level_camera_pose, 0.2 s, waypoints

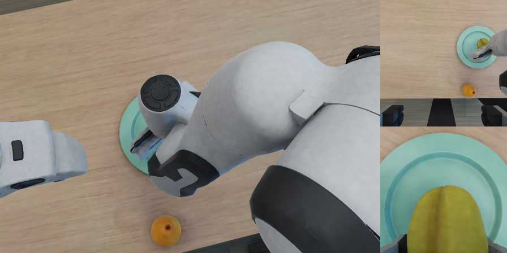R -49 841 216, 0 100 2, 73 -2 69, 51. L -229 496 53, 2 100 -2, 97 -1 23, 78. Camera 913, 0 97 26, 100 0 0
R488710304500600502573498569051 L443624263502600498597499523078

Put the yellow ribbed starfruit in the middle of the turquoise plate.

R486712306499600501572500569046
